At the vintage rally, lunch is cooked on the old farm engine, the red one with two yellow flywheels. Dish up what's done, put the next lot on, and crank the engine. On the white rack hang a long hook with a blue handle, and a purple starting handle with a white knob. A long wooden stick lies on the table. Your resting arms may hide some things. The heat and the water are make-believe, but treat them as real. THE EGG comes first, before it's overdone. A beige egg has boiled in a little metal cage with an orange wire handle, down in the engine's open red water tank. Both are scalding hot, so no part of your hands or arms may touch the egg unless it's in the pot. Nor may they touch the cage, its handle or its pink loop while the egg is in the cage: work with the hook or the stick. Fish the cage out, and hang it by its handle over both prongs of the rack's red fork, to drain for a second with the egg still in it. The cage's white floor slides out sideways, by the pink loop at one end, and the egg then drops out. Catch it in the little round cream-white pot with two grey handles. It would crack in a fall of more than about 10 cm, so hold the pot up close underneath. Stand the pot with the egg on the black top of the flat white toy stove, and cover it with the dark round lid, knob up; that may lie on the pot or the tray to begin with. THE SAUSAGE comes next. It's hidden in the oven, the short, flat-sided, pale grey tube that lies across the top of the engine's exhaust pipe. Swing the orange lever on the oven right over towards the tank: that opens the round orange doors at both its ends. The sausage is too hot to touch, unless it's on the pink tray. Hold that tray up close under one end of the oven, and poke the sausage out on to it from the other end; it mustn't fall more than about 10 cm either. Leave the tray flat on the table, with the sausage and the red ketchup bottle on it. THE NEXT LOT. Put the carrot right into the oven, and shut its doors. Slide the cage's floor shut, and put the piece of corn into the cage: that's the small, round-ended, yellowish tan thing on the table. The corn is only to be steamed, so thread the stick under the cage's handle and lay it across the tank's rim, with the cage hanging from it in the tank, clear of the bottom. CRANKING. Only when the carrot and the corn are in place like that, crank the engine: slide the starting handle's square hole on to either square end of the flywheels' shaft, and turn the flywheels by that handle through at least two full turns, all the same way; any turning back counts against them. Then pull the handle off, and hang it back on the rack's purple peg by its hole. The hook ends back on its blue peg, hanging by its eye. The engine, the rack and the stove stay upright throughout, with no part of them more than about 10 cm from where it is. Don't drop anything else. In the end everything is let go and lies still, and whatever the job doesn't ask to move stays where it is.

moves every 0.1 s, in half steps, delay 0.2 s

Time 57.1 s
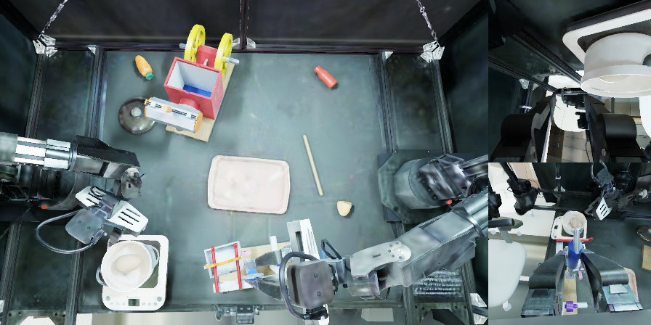C577 R502634235413548490487498599015 L424686247458563435587509452032

L516502561515492490505
L514510568515490490505
L516516580518488488500
L514510561515490490500
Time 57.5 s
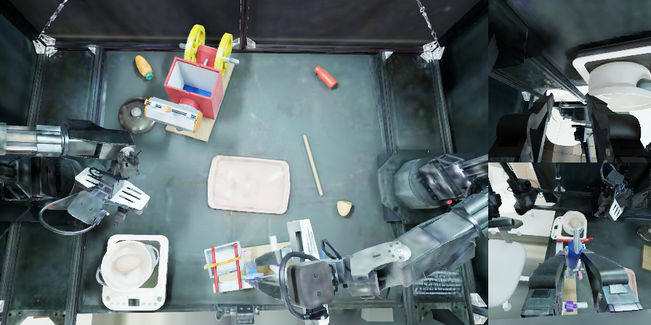C577 R502634235413548490487498599015 L425687259464570439590510458037

L508516558514490491500
L503526564515490490500
L498532577515486490500
L497526557512490493500
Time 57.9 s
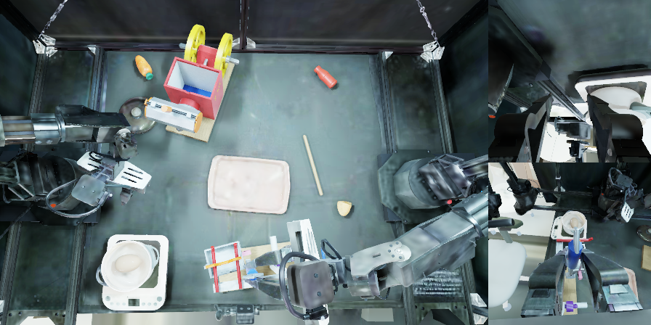C577 R502634235413548490487498599015 L426691270471577443593509465038

L489528556512490496507
L484532559512490496507
L480536570513486497505
L483528552509490498500
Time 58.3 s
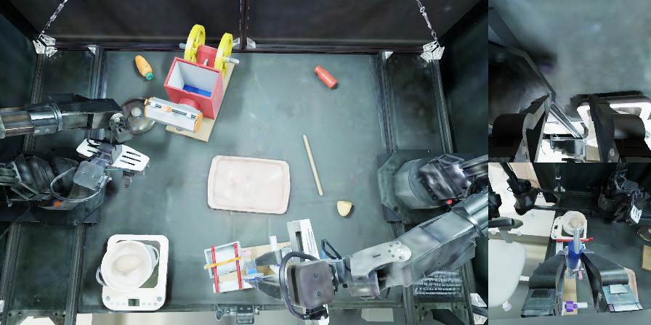C577 R502634235413548490487498599015 L425696281479583448596507472042

L485524554509490498505
L481524562510488497500
L477526573510484497500
L481520556509488498500
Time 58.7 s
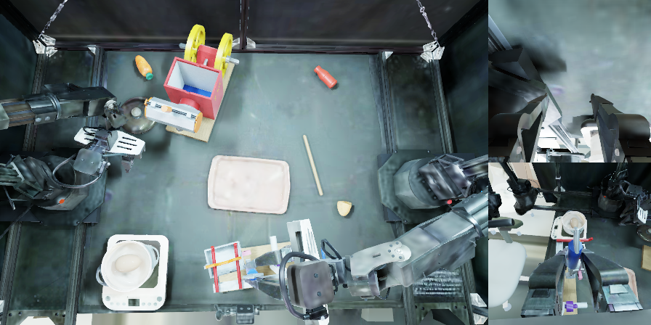C577 R502634235413548490487498599015 L422701291484586452598506479048

L490510560509490498500
L497504569509490498500
L504500587512486496500
L507498572509490495500
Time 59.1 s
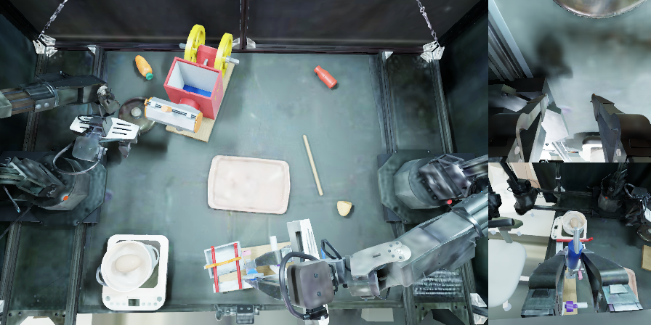C577 R502634235413548490487498599015 L419705302488588454599506487049

L516488570509492495500
L525482578509494495500
L530478584512494496500
L523480566510494497500
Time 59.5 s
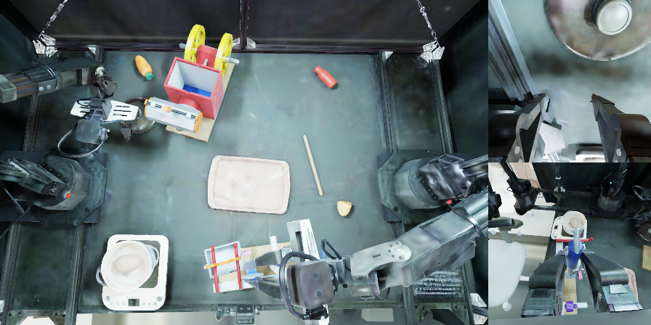C577 R502634235413548490487498599015 L419704313493590458600505494049

L524480558507496496500
L523480554507496496500
L522480549507496496500
L518482542507496496500
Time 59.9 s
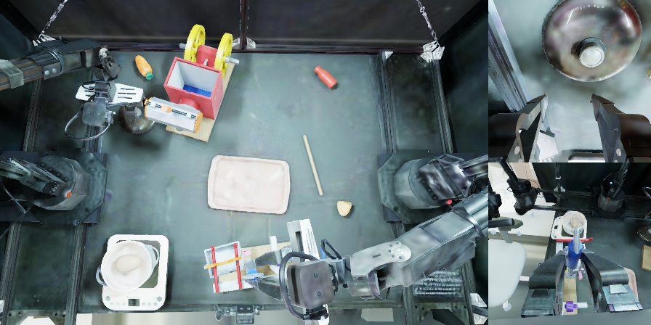C577 R502634235413548490487498599015 L423702323496592461600503497049

L516482536506496498500
L515484531504496499500
L514484530506496498500
L513486525506496498500
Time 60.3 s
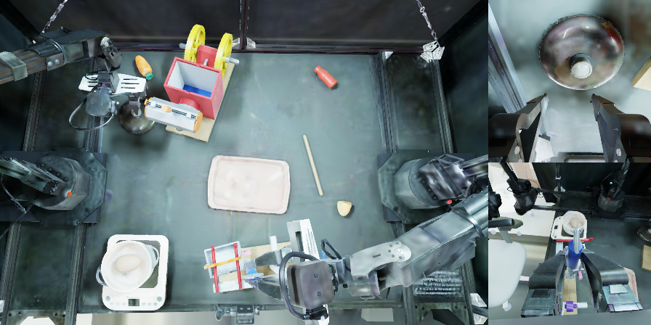C577 R502634235413548490487498599015 L425700329497593463600502498049

L513486525506496498500
L511486527
L511488522
L510488518
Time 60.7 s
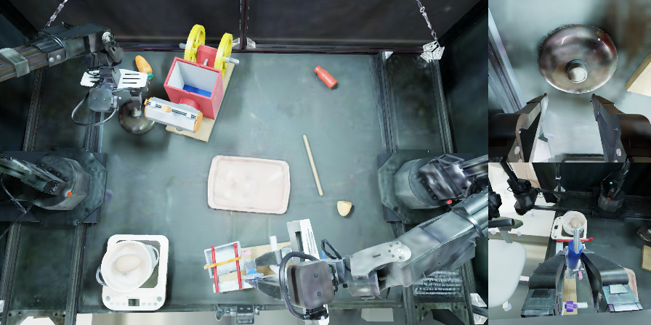C577 R502634235413548490487498599015 L427700331498593464600502499049

L509490514
L507490512
L507492512
L507490512
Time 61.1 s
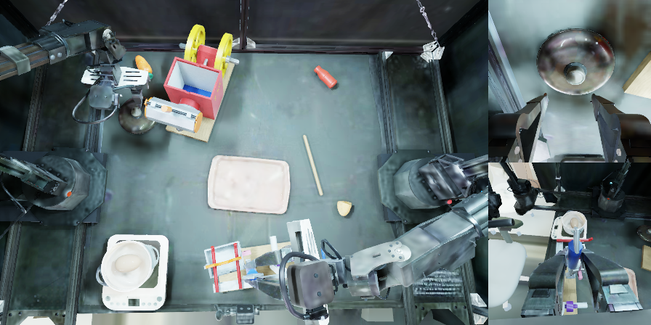C577 R502634235413548490487498599015 L427699332498593464600501499049

L506492508
L504496505
L503496503
hold
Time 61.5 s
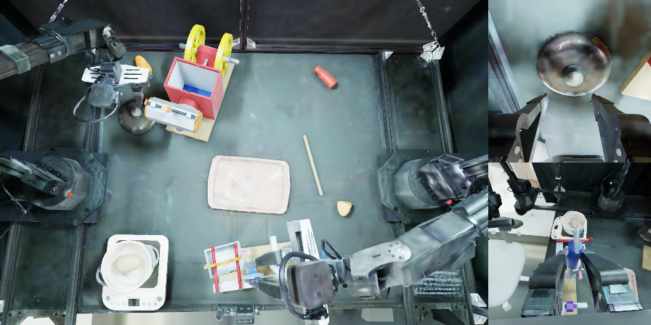C577 R502634235413548490487498599015 L428698334499594465600501500049

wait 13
L502520496
L502536493
L501544489
L498546481494502502500
L495542481494504502500
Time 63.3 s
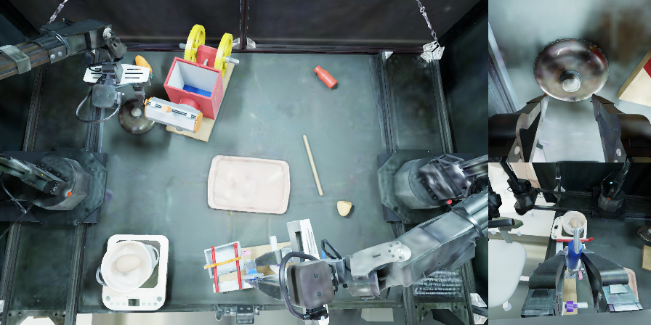C577 R502634235413548490487498599015 L428700335500595468600500501049

L495536481494502502500
L495532481494502502500
L497526484
L497526484494504502500
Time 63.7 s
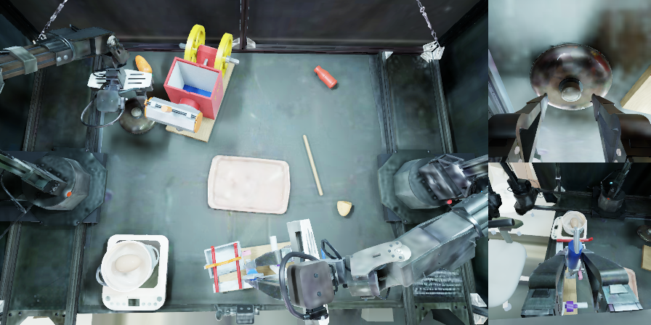C577 R502634235413548490487498599015 L428705334500595468600500501049

L496526483494504502500
L498526481496504501500
L495524481
L496520483494502502500
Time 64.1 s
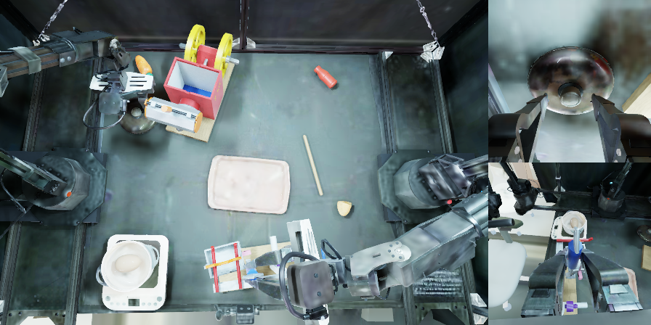C577 R502634235413548490487498599015 L429708334500595468600500501049

L496516483494502502500
L495512484494502502500
L496512485494502502500
L495512484494502502500
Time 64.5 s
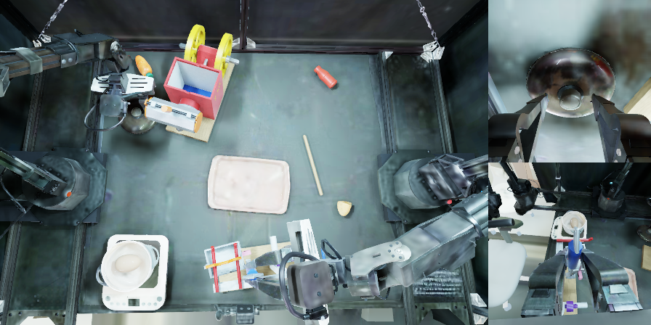C577 R502634235413548490487498599015 L429709334501595468600500501049

L497508487
L496506493
L499502496
hold
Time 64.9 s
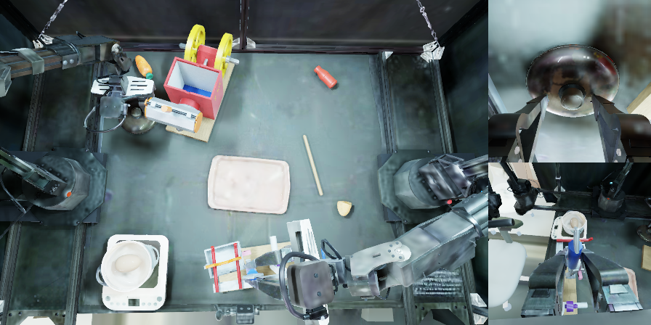C577 R502634235413548490487498599015 L428710332500594466600501501049

hold
L498500501500500500460
L501500502500500500460
L500500500500500500464
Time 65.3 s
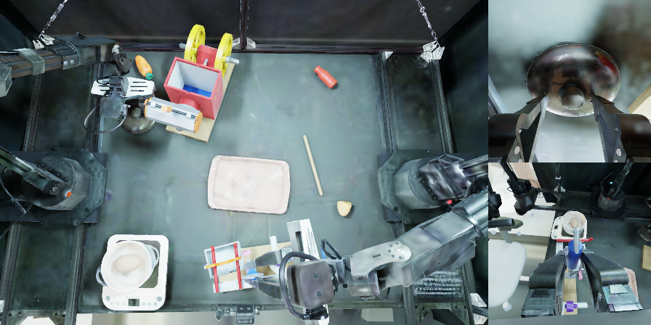C577 R502634235413548490487498599015 L428710332499594465600501500042

L500500500500500500478
L500500500500500500478
L500500500500500500478
hold
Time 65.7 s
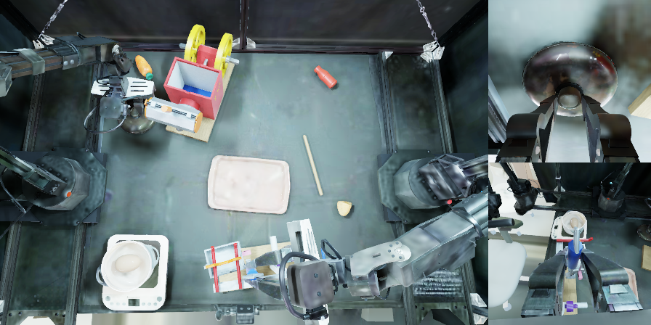C577 R502634235413548490487498599015 L428710332499594465600501500023

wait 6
L500472500
L499442498
L494420487
L488412476
L480414450
L470418432503502500490
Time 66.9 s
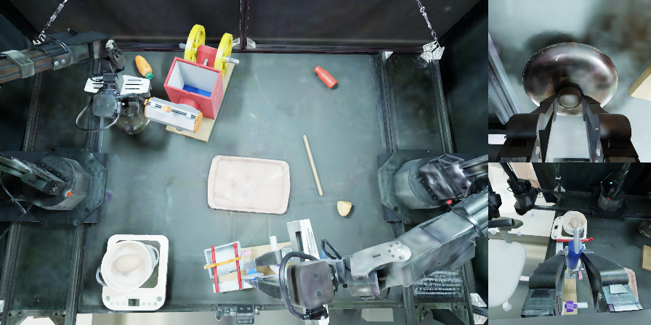C577 R502634235413548490487498599015 L427702329499593464600501500023

L477422415
L485426409502504499490
L500442415
L510456420500504500490
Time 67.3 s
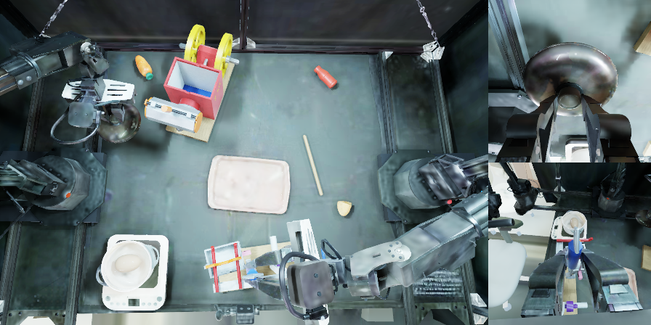C577 R502634235413548490487498599015 L423688317498594465600501498023

L517466429500504500490
L524476431500506500490
L529484428500506500490
L531490431500508500490
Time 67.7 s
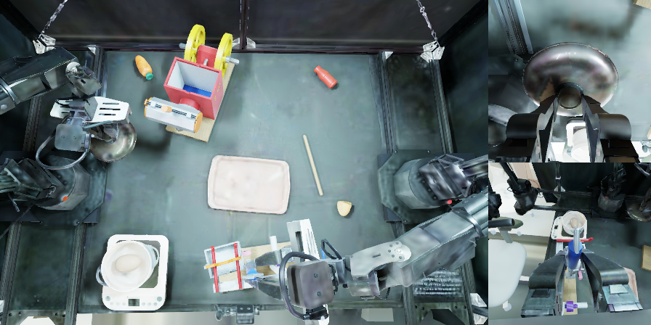C577 R502634235413548490487498599015 L424680303497594466600501495023

L532496428499508498490
L532500425500506497490
L530502426500506497490
L525502426499508498490
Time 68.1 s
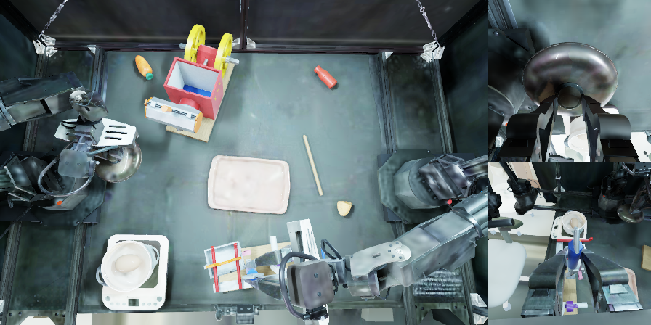C577 R502634235413548490487498599015 L429678290495594466600502491023

L521502424499506498490
L518500424499506498490
L514498422499506498490
L510496420499506498490
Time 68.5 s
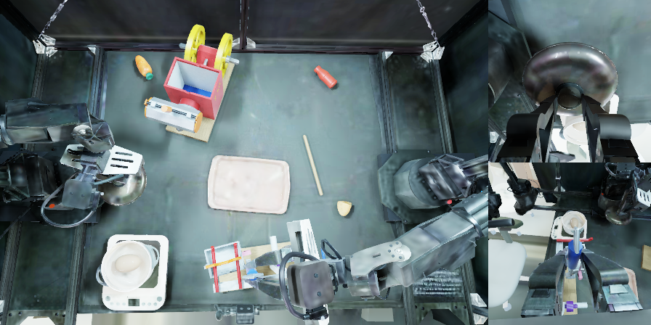C577 R502634235413548490487498599015 L432679276493594466599502486023

L508494421
L507494420500506497490
L508494418500506497490
L510492420
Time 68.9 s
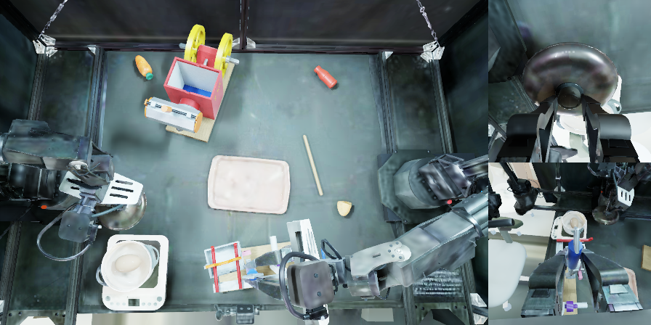C577 R502634235413548490487498599015 L433679263492594467598502482023

L513494417497504497490
L514496416496504495490
L516498422496504495490
L516494443
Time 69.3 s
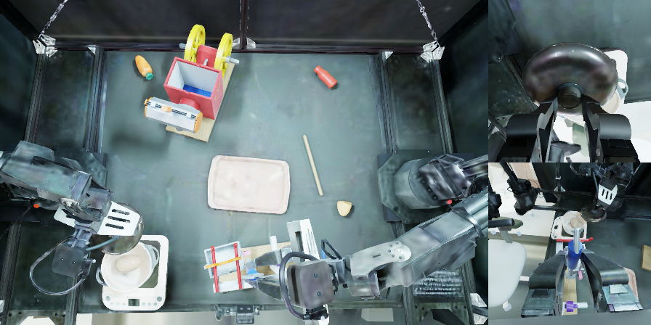C577 R502634235413548490487498599015 L432680249490594468598503478023

L515496452
L517498458497500497490
L516500456
L515498462
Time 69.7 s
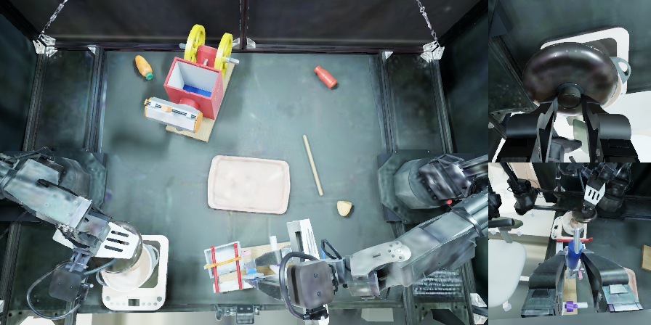C577 R502634235413548490487498599015 L432681240490594468597503476023

L515496465
L514494470
L514492473496500495490
L515494475
